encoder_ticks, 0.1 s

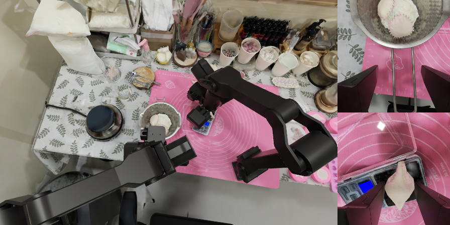R joints 16 89 51 -53 0 -16, 231 -244 32, -1 0 -100, 53 -85 -1, 34. L joints -78 103 78 -55 -19 -61, 131 -36 90, 36 -9 -93, -27 -96 -1, 53. Camera 29 -50 742, 31 -7 -95, -24 -97 -1
2227,3055,2625,1449,2046,1861,34,1163,3219,2936,1418,1829,1359,53

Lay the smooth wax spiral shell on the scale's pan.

2227,3055,2625,1449,2046,1861,31,1163,3219,2936,1418,1829,1359,52
